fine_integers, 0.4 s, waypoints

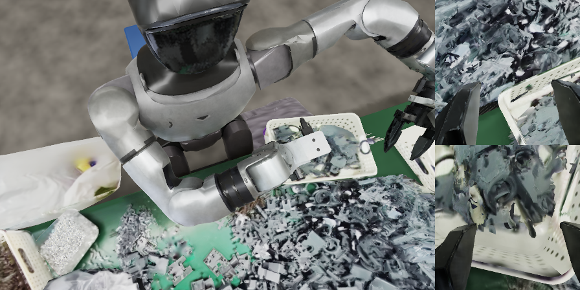R 153 173 106, -3 51 -86, 100 4 -1, 58. L 217 368 176, 64 -51 -58, -61 -79 2, 49. Camera 211 -34 668, -26 9 -96, 32 95 0
15251,17299,10577,-18762,-19443,-5056,5822,21747,36778,17611,24135,-8134,12359,4877

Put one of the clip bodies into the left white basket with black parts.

19737,1739,9587,-21747,-16422,-6139,5916,21754,36772,17612,24131,-8158,12341,4934
